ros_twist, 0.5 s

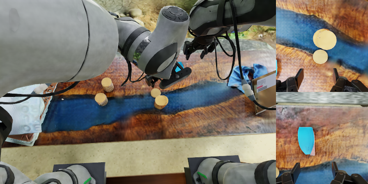R 517 -272 144, -6 0 -100, 4 -100 0, 68. L 398 -86 130, -1 0 -100, -45 89 0, 64. Camera 82 18 720, 42 -1 -91, -5 -100 -1

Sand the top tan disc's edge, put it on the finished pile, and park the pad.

finished: true
